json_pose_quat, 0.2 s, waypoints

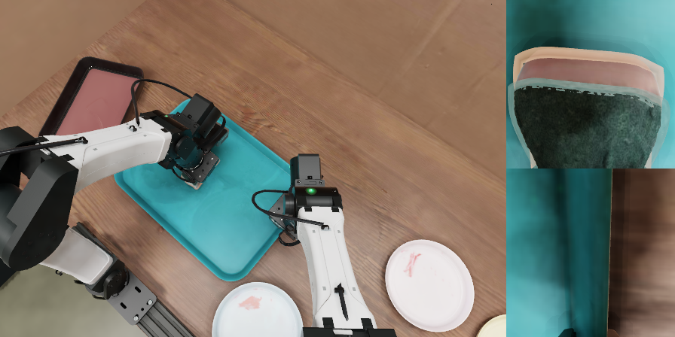R 334 46 17, -2 14 -99, 0 -99 -14, 11. L 304 286 28, 17 4 -98, 11 -99 -3, 28. Camera 167 7 761, 27 23 -93, 65 -76 0
{"right": {"position": [0.334, 0.046, 0.017], "rotation": [0.071, -0.997, 0.000, 0.010], "gripper": 0.011}, "left": {"position": [0.304, 0.286, 0.028], "rotation": [0.018, -0.995, -0.051, -0.086], "gripper": 0.028}}

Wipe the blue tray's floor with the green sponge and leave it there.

{"right": {"gripper": 0.000}, "left": {"position": [0.300, 0.240, 0.029], "rotation": [0.002, -0.997, 0.011, -0.082], "gripper": 0.015}}
